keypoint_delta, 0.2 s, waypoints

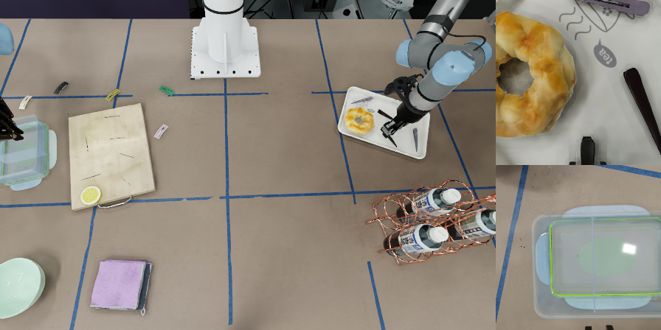R -607 669 381, 0 100 0, -28 0 96, 16. L 523 788 486, 0 100 0, 88 0 47, 24. Camera 810, 4 91 41, 100 -4 0

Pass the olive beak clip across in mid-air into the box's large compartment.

R503500500501500496499500505 L500498501479500489521500511
